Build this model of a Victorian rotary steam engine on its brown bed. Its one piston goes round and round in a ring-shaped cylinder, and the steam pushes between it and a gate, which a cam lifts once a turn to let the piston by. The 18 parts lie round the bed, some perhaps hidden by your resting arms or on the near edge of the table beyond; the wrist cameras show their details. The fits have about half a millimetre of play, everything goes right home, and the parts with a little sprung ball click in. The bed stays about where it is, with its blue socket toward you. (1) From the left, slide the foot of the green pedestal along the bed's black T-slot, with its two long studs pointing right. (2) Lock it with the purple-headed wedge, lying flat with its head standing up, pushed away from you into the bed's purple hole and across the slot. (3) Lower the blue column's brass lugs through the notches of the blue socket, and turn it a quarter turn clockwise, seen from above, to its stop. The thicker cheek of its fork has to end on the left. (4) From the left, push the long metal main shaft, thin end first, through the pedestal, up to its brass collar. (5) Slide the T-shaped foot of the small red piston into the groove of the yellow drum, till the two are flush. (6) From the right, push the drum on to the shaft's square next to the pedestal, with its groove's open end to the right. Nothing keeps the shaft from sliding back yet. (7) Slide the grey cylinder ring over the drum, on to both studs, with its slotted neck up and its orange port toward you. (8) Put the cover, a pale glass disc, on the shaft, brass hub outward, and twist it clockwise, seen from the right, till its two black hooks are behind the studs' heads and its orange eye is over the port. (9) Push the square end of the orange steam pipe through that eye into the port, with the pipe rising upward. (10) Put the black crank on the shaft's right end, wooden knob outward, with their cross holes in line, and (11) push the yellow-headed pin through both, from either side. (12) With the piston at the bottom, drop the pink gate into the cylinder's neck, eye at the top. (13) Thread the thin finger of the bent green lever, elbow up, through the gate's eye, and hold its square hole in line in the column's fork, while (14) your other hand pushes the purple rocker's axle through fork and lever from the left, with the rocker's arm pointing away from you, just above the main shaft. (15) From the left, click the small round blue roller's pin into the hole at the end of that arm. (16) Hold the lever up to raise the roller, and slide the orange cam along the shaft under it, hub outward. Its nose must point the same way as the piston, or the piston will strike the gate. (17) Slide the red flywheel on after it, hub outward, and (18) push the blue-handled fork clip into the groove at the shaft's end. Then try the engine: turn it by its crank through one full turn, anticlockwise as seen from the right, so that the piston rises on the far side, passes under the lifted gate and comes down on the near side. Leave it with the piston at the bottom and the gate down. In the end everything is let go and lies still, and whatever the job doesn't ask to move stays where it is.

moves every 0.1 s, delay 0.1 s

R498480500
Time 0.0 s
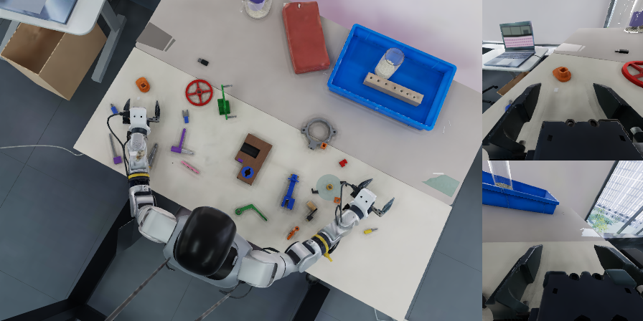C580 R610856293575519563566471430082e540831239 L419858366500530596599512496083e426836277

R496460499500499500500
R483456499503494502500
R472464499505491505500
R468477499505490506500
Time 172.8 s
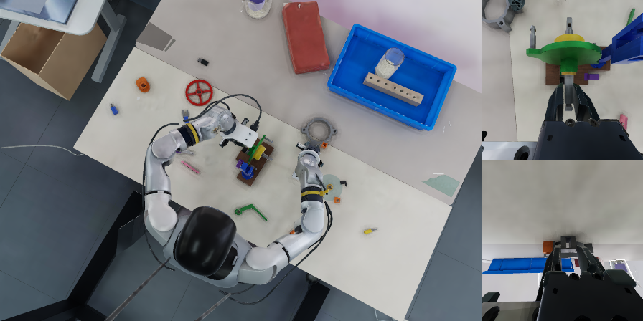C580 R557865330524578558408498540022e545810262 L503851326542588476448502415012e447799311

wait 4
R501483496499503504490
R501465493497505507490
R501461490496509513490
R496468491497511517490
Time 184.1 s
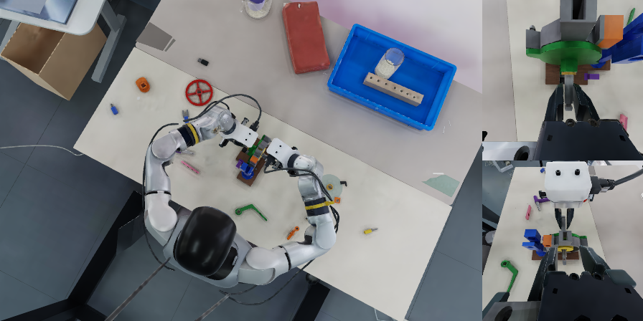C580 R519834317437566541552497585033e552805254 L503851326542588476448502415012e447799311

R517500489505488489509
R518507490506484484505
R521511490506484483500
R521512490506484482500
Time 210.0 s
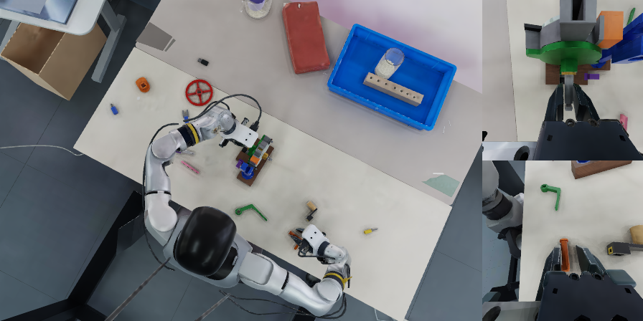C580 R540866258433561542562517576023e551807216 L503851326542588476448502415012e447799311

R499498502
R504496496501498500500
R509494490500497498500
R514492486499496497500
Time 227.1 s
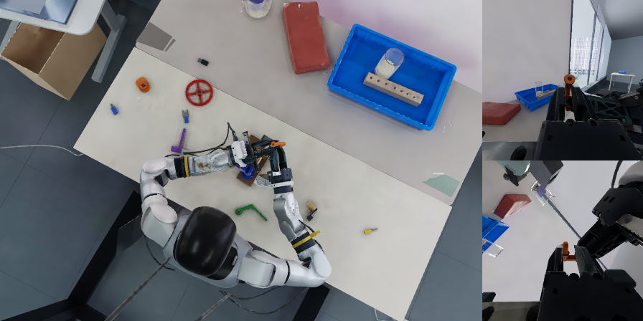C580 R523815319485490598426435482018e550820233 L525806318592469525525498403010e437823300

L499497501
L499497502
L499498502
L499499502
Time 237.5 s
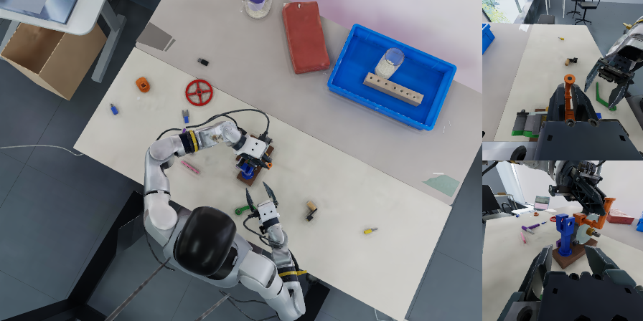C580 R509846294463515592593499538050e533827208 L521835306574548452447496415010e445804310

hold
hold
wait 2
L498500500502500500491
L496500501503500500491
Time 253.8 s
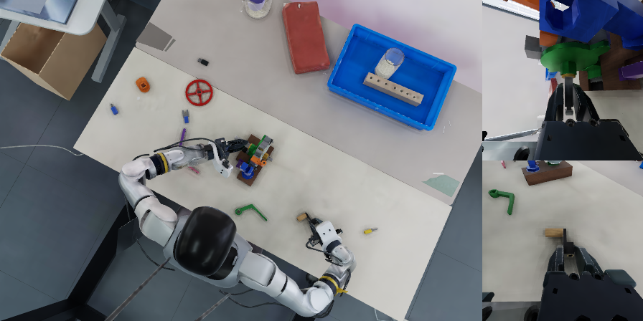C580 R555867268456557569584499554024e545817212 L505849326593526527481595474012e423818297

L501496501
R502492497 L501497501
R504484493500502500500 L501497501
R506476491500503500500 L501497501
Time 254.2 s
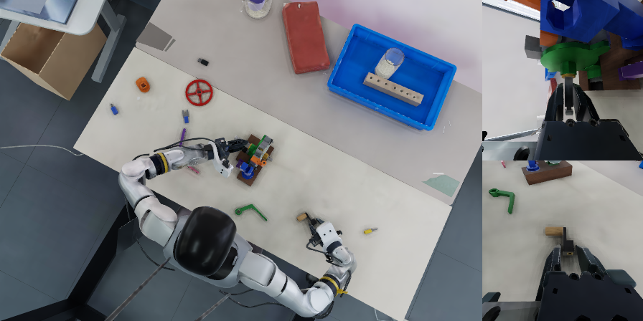C580 R556866266457559568585500553023e545815211 L504849326593526527481595474012e423818297

R506472495502503500500 L501497501
R503479501503510500540 L501497501
R500487505502517499540 L501497501
R497492508502522499535 L501497501
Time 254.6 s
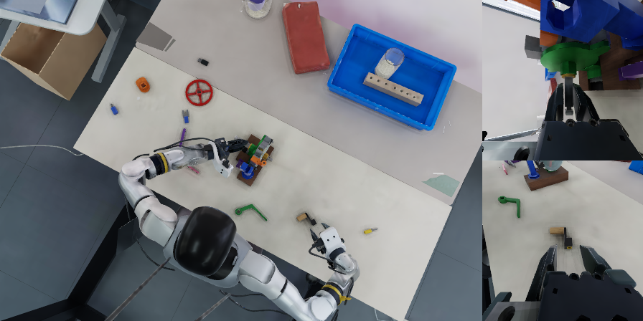C580 R557860262464560572590501544054e545808206 L504849326593526527481595474012e423818297

R497493510501522499516 L501497501
R497493510502523499506 L501497501
R497495509501523499500 L501497501
R497496508501523499500 L501497501
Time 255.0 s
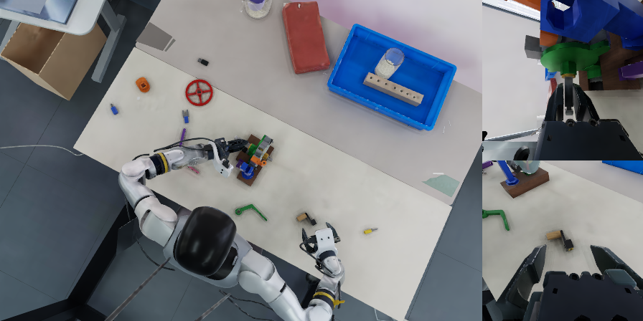C580 R555859264486561578598500518070e542802200 L504849326593526527481595474012e423818297

R497496507500523499500 L501497501
R496497505500523499500 L501497501
R495497504500523499500 L501497501
R495498503500523499500 L501497501
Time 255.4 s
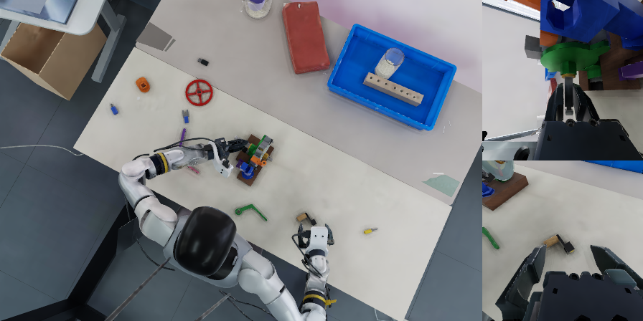C580 R555859265506562578600498494070e540800198 L504849326593526527481595474012e423818297

R494498502499522500500 L501497501
R493500501498522500500 L501497501
R493500501498523501500 L501497501
R492500501499523501500 L501497501
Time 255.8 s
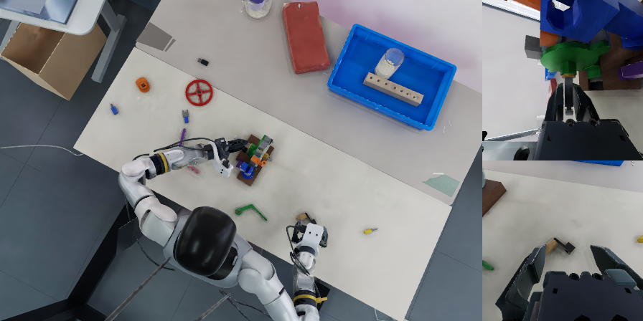C580 R554858266532562571593495463070e538803196 L504849326593526527481595474012e423818297

R491501500498522501500 L501497501
R490501500498522500500 L501497501
R490501499498522501500 L501497501
R490502498498522501500 L501497501
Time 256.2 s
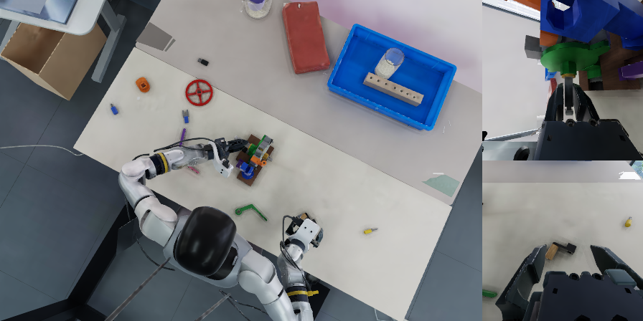C580 R553858267551562559579494438070e535812198 L504849326593526527481595474012e423818297

R490502498497521501500 L501497501
R489501499497521500500e493532518 L501497501
R489501499497521500500e491532521 L501497501
R491501498498513501500 L501497501
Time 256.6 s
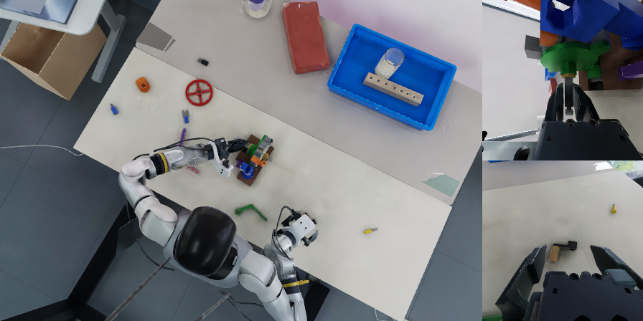C580 R551858267566563542559492420070e533822202 L504849326593526527481595474012e423818297

R493501498499506501500 L501497501
R496500498 L501497501
R496499501 L501497501
R497498502 L501497501
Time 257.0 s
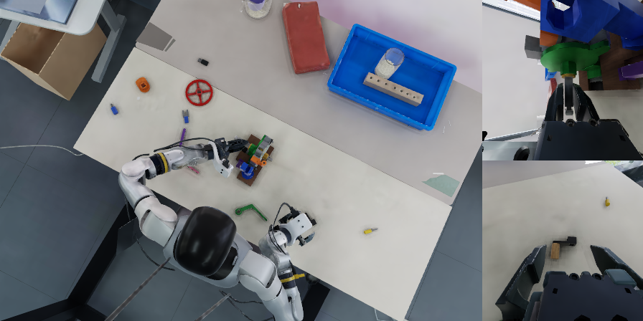C580 R550859266567564537554491417070e531826205 L504849326593527527480595474012e423818297

R498497502 L501497501
R498497502 L501497501
R498498502 L501497501
L501497501
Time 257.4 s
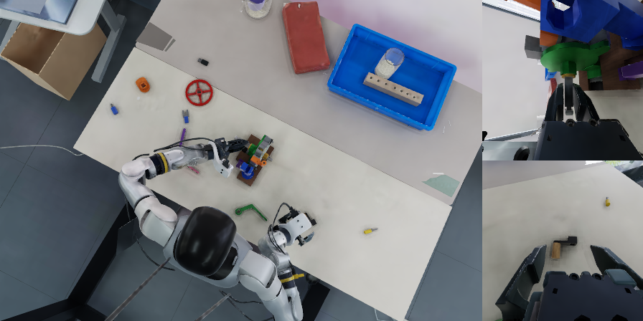C580 R550858266567564537555491417070e531826205 L504849326593527527480595474012e423818297

L501497501
L501497501
L501497501
R502505502500502501500 L501497501
R505511504500505501500 L501497501
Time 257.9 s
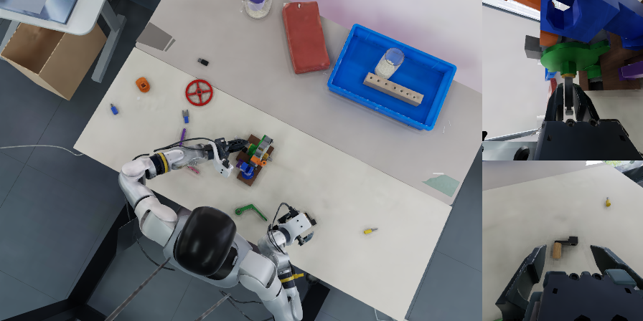C580 R549858267567564538555492417070e531827205 L504849326593527527480595474012e423818297

R505511502499504501500 L501497501
R505511500499504500500 L501497501
R505510500 L501497501
R506511501499503500500 L501497501
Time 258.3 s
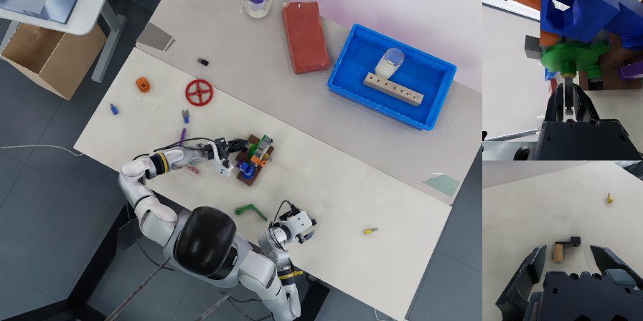C580 R551861268568564535551492414070e530828207 L504849326593527527480595474012e423818297

R504508501 L501497501
R504507501e493505501 L501497501
R504507500e492504500 L501497501
R506508500 L501497501
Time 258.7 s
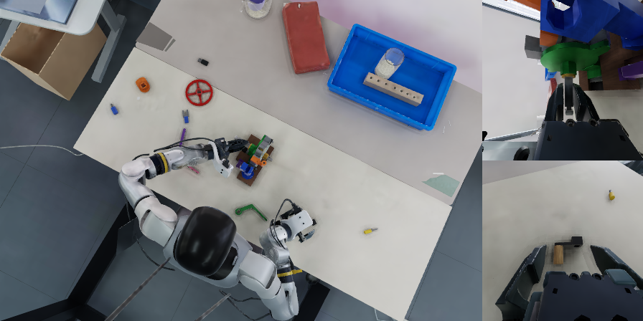C580 R552864269569565533549493413070e529830208 L504849326593527527480595474012e423818297

R507508499 L501497501
R504507499 L501497501
R503503500 L501497501
R502501500 L501497501
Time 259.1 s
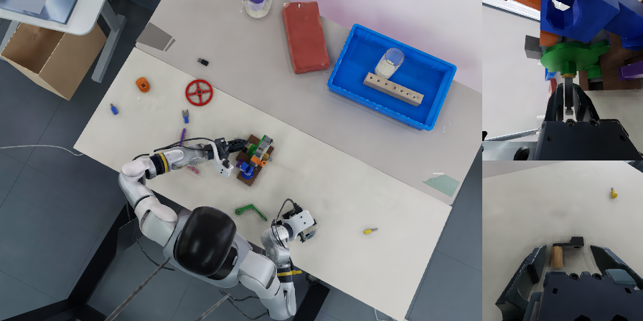C580 R553866269569565533549491413070e528831208 L504849326593527527480595474012e423818297

R502501500501500500460 L501497501
R501501500500501500460 L501497501
R502501499500501500460 L501497501
R501501499500501500460 L501497501
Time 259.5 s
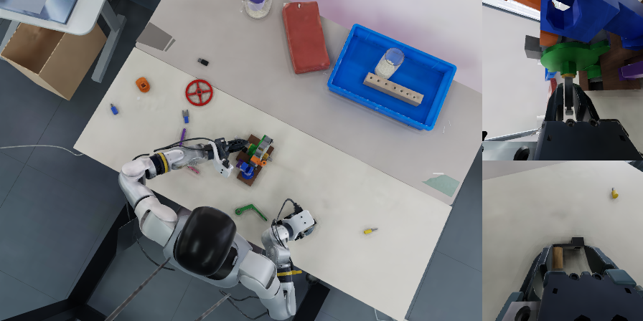C580 R553866269569564533549492413048e528831208 L504849326593527527480595474012e423818297

R501501499500500500460 L501497501
R501501499499500500460 L501497501
L501497501
L501497501
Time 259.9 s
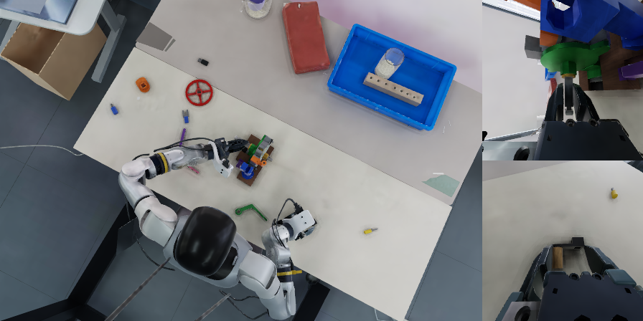C580 R553866269569564533549492413048e528831208 L504849326593527527480595474012e423818297

L501497501
L501497501
L501497501
L501497501
L501497501
L501497501
R500484501500497497490 L501497501
R501466502500493495490 L501497501
R502463506502488491490 L501497501
R502472508502484489490 L501497501
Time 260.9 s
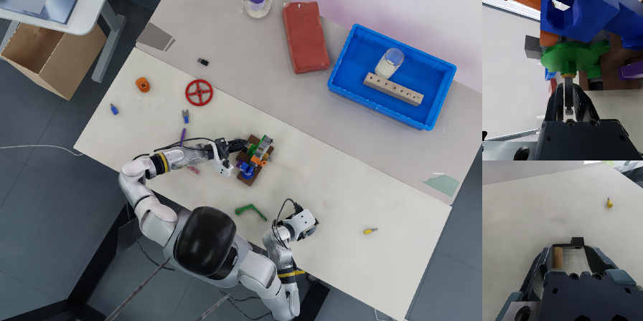C580 R554860269570562536554488416048e531829207 L505849326593527527480595474012e423818297

R502482510502483487490 L501497501
R502483511502482485490 L501497501
R499485513503482485490 L501497501
R498487513503482485490 L501497501
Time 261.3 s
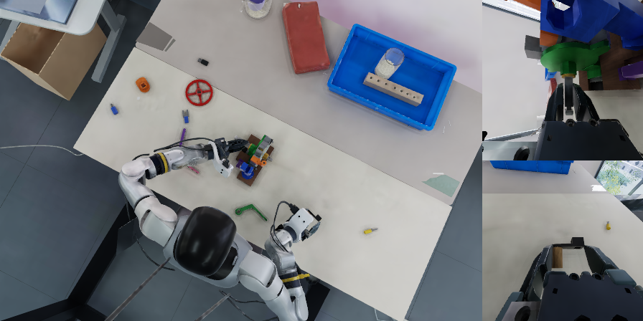C580 R555855272569551552569478431048e535823205 L505849326593527527480595474012e423818297

R497488514503482486490 L501497501
R498489513502482485490 L501497501
R496490513502482485490 L501497501
R495491514502482485490 L501497501
